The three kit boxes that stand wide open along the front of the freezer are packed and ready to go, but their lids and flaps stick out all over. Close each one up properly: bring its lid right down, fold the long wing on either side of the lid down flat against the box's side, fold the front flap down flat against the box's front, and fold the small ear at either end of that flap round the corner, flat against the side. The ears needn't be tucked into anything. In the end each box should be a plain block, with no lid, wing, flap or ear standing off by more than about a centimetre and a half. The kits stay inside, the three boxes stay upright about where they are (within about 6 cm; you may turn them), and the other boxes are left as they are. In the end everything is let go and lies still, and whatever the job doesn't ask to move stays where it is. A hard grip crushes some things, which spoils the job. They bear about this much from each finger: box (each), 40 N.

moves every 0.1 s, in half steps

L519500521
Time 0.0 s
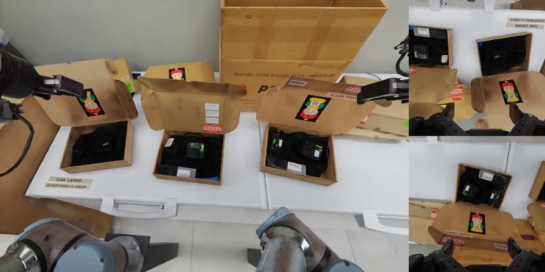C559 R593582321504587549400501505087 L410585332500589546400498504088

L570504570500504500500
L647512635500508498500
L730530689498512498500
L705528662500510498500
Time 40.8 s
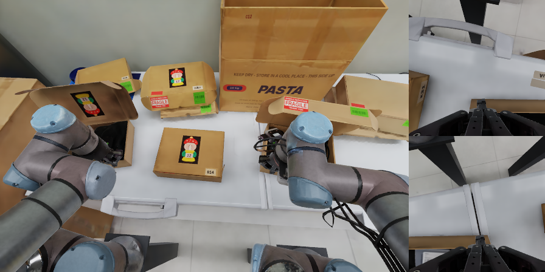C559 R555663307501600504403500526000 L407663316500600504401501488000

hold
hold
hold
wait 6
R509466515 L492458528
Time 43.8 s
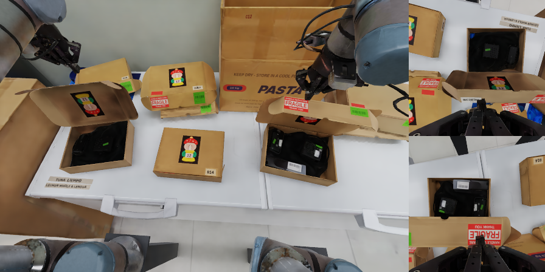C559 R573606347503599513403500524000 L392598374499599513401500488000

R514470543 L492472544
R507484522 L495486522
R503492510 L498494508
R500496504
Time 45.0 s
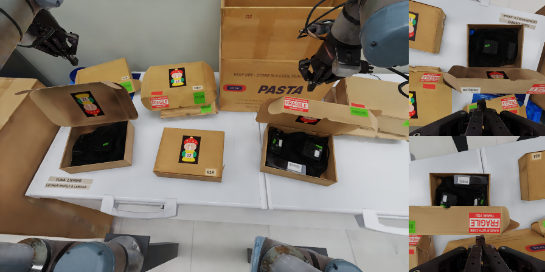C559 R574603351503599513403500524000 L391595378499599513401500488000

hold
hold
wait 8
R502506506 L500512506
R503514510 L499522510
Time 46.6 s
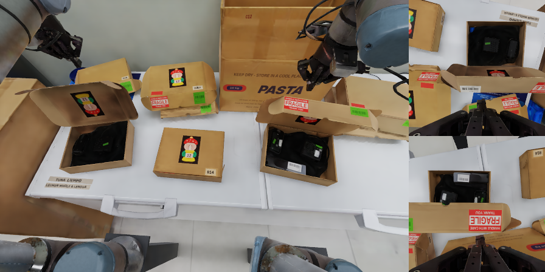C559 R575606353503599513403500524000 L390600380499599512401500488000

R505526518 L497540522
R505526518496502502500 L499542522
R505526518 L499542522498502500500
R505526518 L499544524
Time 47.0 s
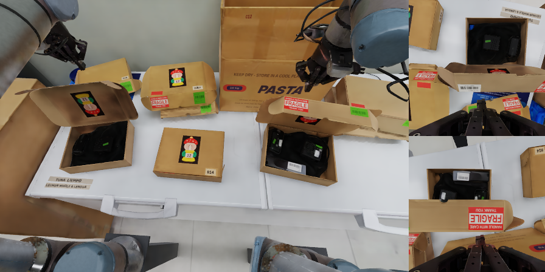C559 R575609355503599511403500524000 L390604383499599512401500488000

R505526520 L499544524
R505524518 L499540522498500500500
R505524520498500500500 L499540522
R505524520 L499542522
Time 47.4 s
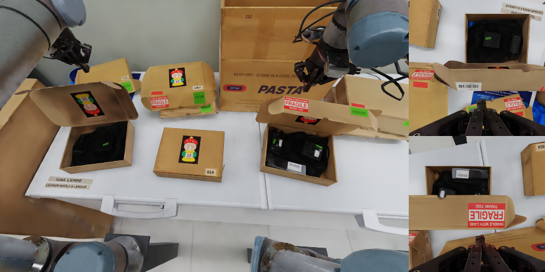C559 R576612358502599511403500525000 L390609385499599511401500488000

R505526520 L499542522498500500500
R505526520 L499544522
R505526520498500500500 L499544522496500500500
R505524518 L499540520
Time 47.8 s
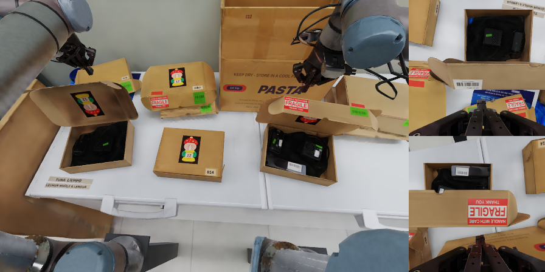C559 R577615360502600510403500525000 L390615388498600510401500488000

R503530514 L499542516
R503534510 L501544512
R502540506 L502546508
R500548502 L502548504
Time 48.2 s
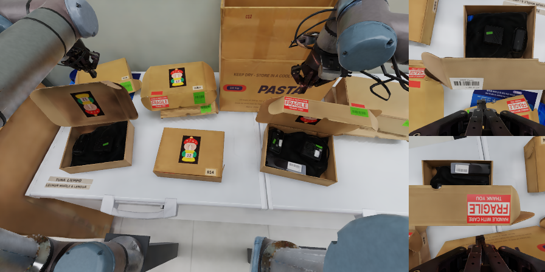C559 R577618362502600509403500525000 L389620389498600509401500488000

R500550500 L502550504
R500552500 L502550502
R500550500 L502548502
R499538490 L503534490
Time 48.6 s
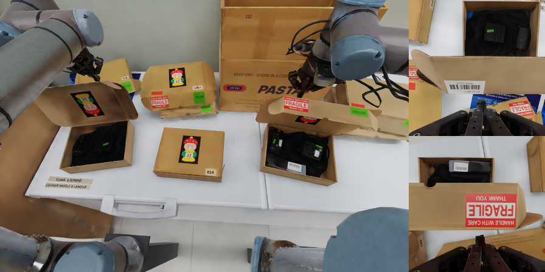C559 R577624362502600509403500525000 L389625390498600509401499488000

R495526482 L503520478
R493516474 L506508466
R492508467498500500500 L506498460
R490504463 L508492456
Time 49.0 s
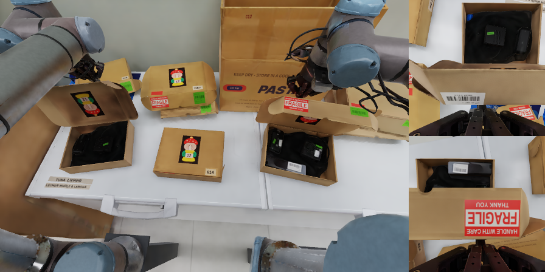C559 R576627359502600509403500525000 L390627386498600508401499488000

R490502461 L509492454
R490502459 L509490452
R492502465 L506490458
R492504465 L506492458
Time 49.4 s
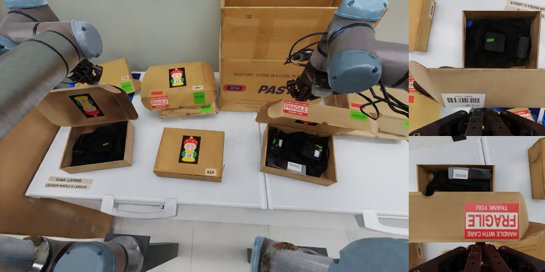C559 R575627355502600508403500525000 L390627381499600508401500488000

R492506465 L506494458498500500500
R492508463 L506496456
R490508461498500502500 L509498452
R490508461 L509498450
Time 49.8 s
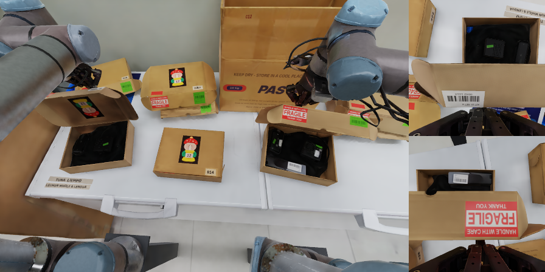C559 R574628351502600508403500525000 L391626376499600508401499488000

R490510461 L509498450
R490510459 L507498450
R492508467 L506500460
R492510467 L506502460
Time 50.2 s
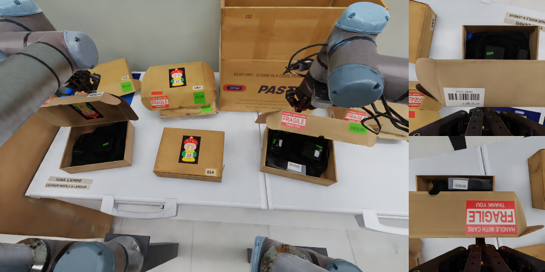C559 R573629347502600507403500525000 L392626370499600507401499488000

R492512469 L506504460
R492514467 L506506458
R492516465 L507506454
R492518465 L507506454498500500500
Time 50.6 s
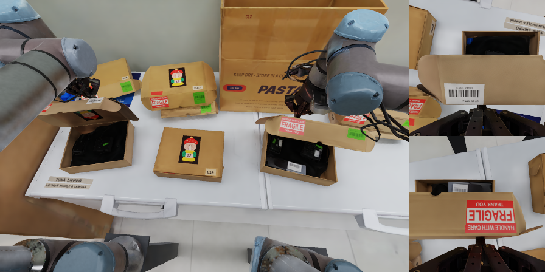C559 R572630343502600507403500525000 L392627365499600507401499488000

R492518463 L507508452
R490518463498500500500 L507508452
R492514471 L506506460
R494516472 L506510462
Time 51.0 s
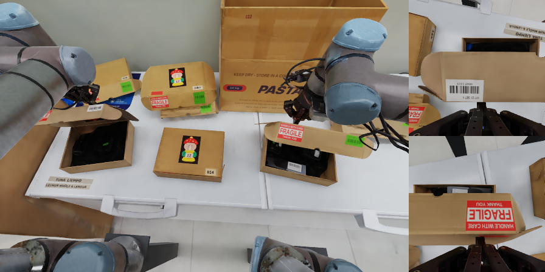C559 R571632339501600507403500525000 L393628359499600506401499488000

R494518472 L506512462
R492522469 L506516460
R492524469 L506518458
R492524467 L506518458
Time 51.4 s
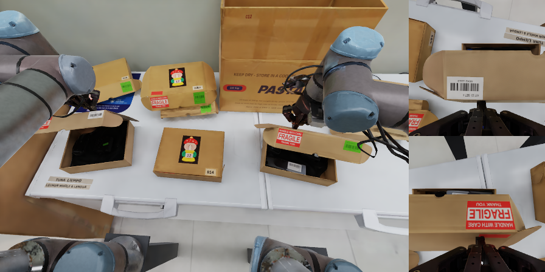C559 R570635336502600506403500525000 L393630355499600506401499488000

R492524467 L506520456
R492524467 L506520456
R493520474 L506516466
R495522476498500500500 L506518468500500500500
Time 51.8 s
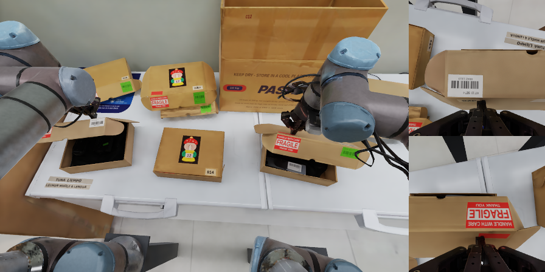C559 R569637332502600506403500525000 L394632350499600506401499488000

R495524478 L506520468
R495526476 L506524466
R495528474 L506526464498500500500
R493530474 L506528464
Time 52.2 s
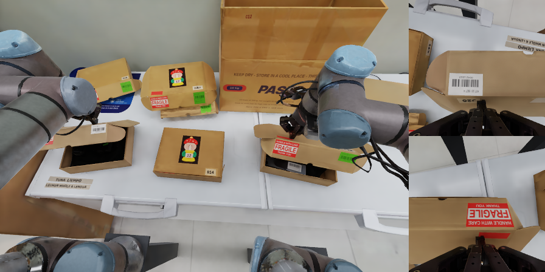C559 R569640330502600505403500525000 L395635345499600505401499488000

R493530474 L506530464
R493532474 L506530462
R495526478 L506524470
R495526480498500502500 L506526472
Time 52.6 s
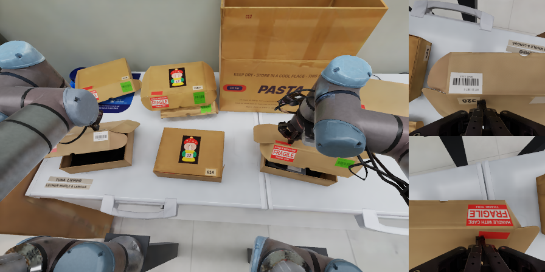C559 R568644327501600505403500525000 L395639341499600504401499488000

R495528480 L503528474
R495530480 L503532474
R495532480 L503536474
R495534480 L506538472500500498500
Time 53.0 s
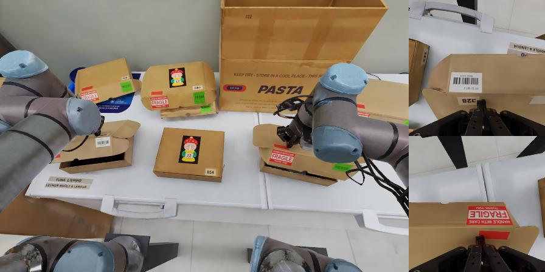C559 R568647325501600504403500524000 L395643338499600504401499488000

R495536480 L506538472
R495536480 L506538472
R497528484 L505530478
R497530486 L505532480
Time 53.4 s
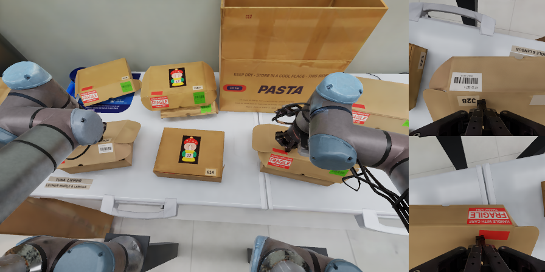C559 R567651322501600504403500524000 L396647335499600504401500488000

R497530488 L503534482498500500500
R497534488498500500500 L503538482
R497536486 L503542482
R497540486 L503544482
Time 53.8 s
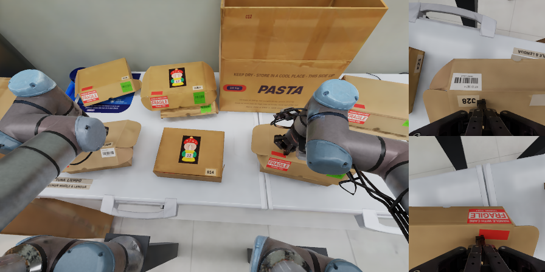C559 R567655321501600504403500525000 L396652332499600503401499488000

R497540486 L505546482
R495540486 L505546482
R497532488 L503536486
R497532490 L503538488
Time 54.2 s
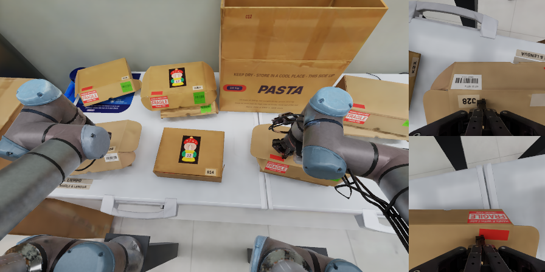C559 R566659320501600504403500524000 L396657330499600503401499488000

R498534492 L502538492
R498536492 L502542492
R498540494498500500500 L502546494
R498540494 L502548494498500500500
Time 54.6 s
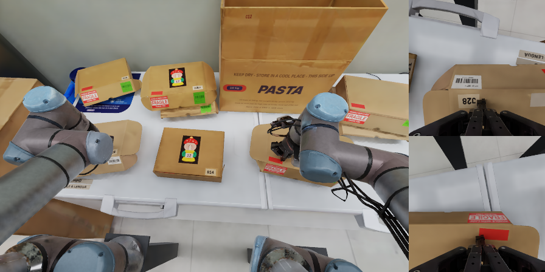C559 R566663319501600503403500524000 L396662329499600503401499488000

R498542494 L502550494
R498542494 L502550494
R498534494 L502540494
R498524494 L502526496
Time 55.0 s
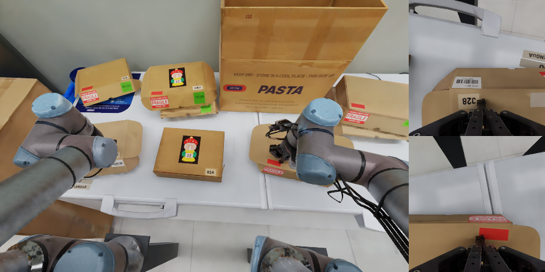C559 R566668319501600503403500524000 L396667329499600502401499488000

R498514496 L502516498
R495506486 L503506488
R493502474 L503502476
R490498463 L506498466
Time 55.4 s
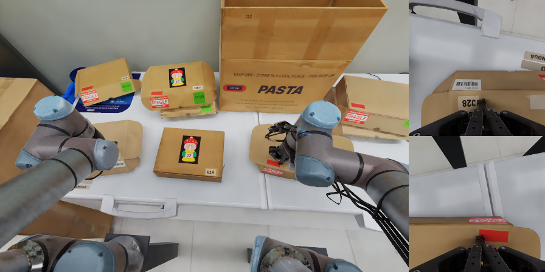C559 R566669317501600503403500524000 L397669327499600502401499488000

R489496455 L506496460
R489496453 L507494454502500500500
R489496451 L507494452
R489496451502500500500 L507494452
